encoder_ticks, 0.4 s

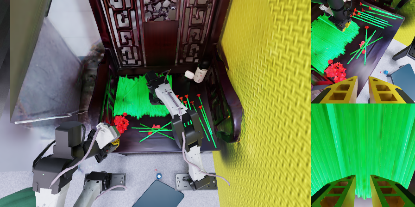R joints 24 131 109 -66 2 25, 414 -48 40, 4 0 -100, -1 -100 0, 18. L joints -6 52 71 -77 33 39, 172 121 281, 39 -58 -71, -82 -57 2, 13. Camera 75 -45 906, 36 1 -93, -1 -100 -2
2320,3542,3293,1293,2069,2333,18,1975,2637,2855,1170,2423,2487,13

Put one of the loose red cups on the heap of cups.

2323,3504,3330,1261,2067,2340,18,1975,2637,2855,1170,2423,2487,13
